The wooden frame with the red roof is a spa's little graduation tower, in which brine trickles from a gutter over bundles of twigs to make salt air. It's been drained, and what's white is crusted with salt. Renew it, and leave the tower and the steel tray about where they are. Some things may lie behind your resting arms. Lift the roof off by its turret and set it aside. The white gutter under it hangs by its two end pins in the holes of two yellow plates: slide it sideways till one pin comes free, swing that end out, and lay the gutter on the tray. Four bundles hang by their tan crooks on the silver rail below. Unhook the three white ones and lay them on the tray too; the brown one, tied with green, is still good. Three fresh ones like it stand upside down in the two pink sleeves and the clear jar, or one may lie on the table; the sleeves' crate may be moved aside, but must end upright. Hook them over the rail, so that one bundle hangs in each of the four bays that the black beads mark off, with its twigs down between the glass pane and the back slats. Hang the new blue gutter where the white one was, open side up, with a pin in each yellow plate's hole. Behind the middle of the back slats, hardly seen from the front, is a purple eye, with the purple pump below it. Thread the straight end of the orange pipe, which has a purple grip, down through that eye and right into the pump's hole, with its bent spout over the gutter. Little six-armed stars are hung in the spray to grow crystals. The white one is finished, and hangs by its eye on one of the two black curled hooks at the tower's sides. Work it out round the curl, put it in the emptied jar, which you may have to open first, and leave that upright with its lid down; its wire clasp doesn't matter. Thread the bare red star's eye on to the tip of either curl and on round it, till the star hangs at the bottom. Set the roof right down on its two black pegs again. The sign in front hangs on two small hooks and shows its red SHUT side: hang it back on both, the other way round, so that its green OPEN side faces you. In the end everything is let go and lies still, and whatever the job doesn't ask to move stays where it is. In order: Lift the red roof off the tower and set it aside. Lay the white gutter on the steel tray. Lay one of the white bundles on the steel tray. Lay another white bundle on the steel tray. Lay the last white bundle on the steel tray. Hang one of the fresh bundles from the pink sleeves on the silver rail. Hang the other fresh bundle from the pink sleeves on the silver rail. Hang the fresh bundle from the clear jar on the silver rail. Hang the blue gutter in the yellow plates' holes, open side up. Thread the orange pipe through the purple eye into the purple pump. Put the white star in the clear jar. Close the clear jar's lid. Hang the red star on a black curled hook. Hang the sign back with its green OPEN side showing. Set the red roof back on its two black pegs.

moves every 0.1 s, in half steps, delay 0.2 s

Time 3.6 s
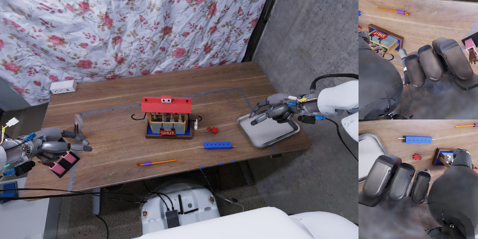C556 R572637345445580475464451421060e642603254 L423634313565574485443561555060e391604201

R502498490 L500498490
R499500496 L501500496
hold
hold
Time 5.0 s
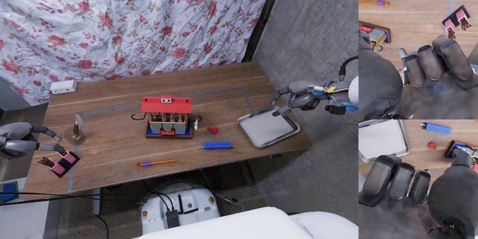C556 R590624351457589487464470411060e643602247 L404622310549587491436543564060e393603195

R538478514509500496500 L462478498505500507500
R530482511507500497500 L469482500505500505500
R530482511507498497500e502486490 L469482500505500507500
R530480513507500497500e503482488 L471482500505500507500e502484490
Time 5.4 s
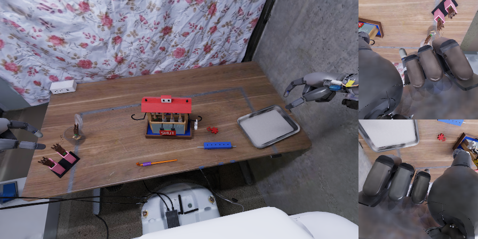C556 R598619354461592494464478409060e643600244 L395618310543590495435536567060e394601193

R527486510505500497500 L478484499505502505500e503482488
R521490507505500497500 L480490498
R519490506 L482492498503500503500
R515490505502500498500 L485492501
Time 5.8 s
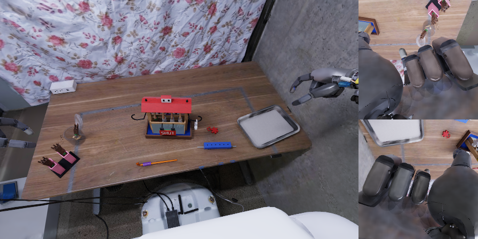C556 R603616356463593497465483408060e643599243 L390615309540592497434531568060e394600192

R515490505504500499500e502486492 L485492501503500503500
R513492507e500484490 L485490501e501486494
R515494505503502497500 L487490501503500503500e502484492
R510496502 L490496500
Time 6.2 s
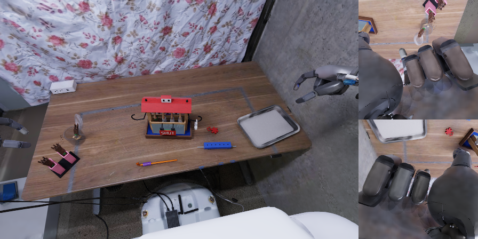C556 R605614357464593499465486407060e643598242 L388613309538592499434528569060e394599192

R504498501 L496500499
hold
hold
hold
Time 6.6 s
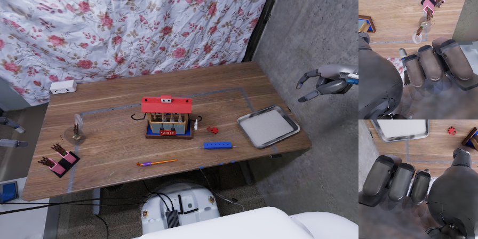C556 R607614358465594500464487408060e643597242 L386613309537593499433527569060e395598191

R472510504502494502495
R443518506505490505495
R429526505505488505500
R427526505505488505500
R429526505505488505500
R429526505503488505500
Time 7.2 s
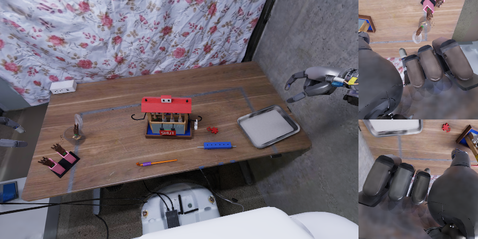C556 R595617359462592502471490405055e643598242 L386613309537593499433527569060e395598191

R427524505503488505500
R425524506505488505500
R427524507505488505500
R427524507503488505494
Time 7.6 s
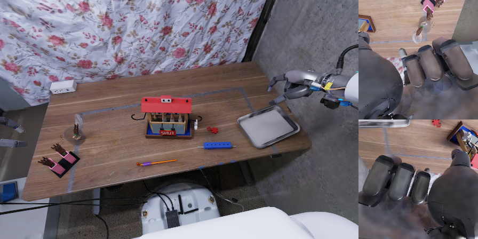C556 R581622361458591502479493403055e643599245 L386613309537593499433527569060e395598191

R427524507503488505494
R427524507503488505500e497510532
R427522509503490505500e496510536
R424518510505490505500
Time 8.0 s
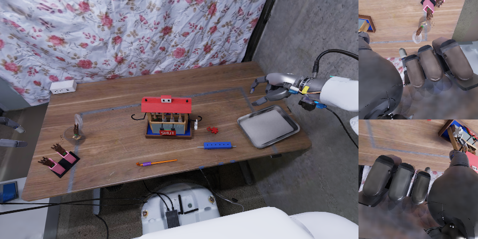C556 R567626363455589501487495401049e643599250 L386613309537593499433527569060e395598191

R427518509503490505500
R427522509503490505500
R428520513503490503500
R428520511502490502500
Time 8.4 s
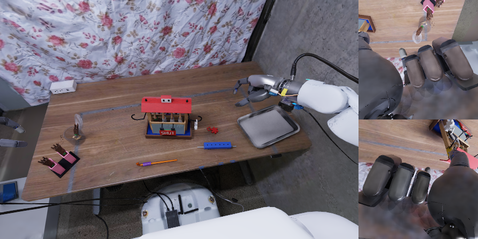C556 R553630366452588502493498400049e642599258 L386613309537593499433527569060e395598191

R429518515502494502500
R431518518
R431518516500496500500
R431516518e480524575
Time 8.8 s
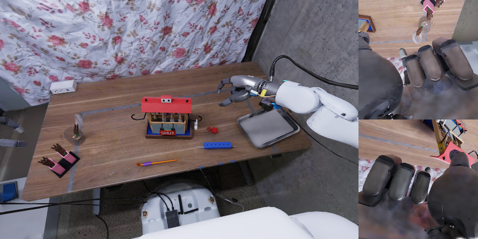C556 R538633368450586501497500400049e640596268 L386613309537593499433527569060e395598191

R430508522
R418502527e473532605
R401502530e458560628
R384502534e438590646
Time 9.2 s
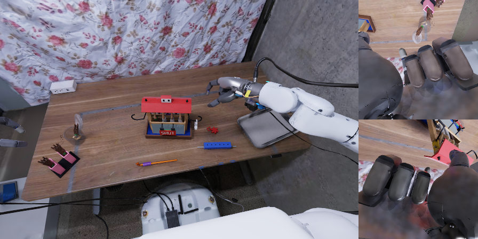C556 R530637370450587500498499400049e637600278 L386613309537593499433527569060e395598191

R364500534e418602660
R336494528502492500500e397596672
R346486514502488500500e408568650
R341482509504486499500e399548644
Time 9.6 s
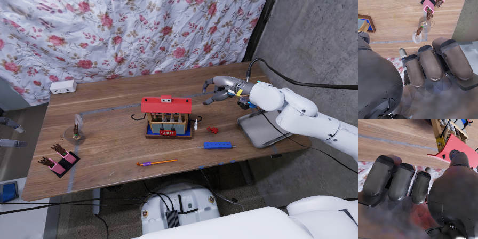C556 R525640377450586503493499400049e631609290 L386613309537593499433527569060e395598191

R358484506504488499500e404528621
R406490500500490500500
R449498507
R468500518
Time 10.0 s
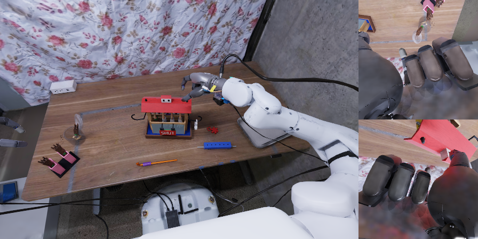C556 R502639378450586500499500400049e618618308 L386613309537593499433527569060e395598191

R467502511
R474504509
R480502508
R484502507
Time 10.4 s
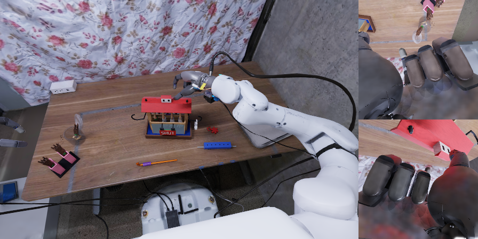C556 R496639381450586501499500400049e612619313 L386613309537593499433527569060e395598191

R486502507
R486502507
R488502508
R489502506
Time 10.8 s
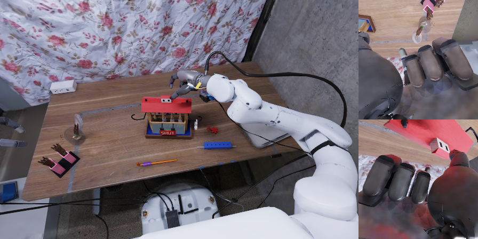C556 R492639382450586500499500400049e609619316 L386613309537593499433527569060e395598191

R493502505
hold
hold
R503500503
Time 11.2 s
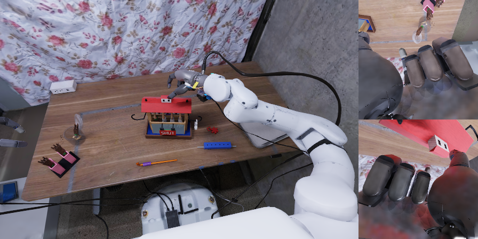C556 R491640382450586500499500400049e607620317 L386613309537593499433527569060e395598191

R503500503
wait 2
R491516502
R483530502
R480536498
R489526496
R490522498
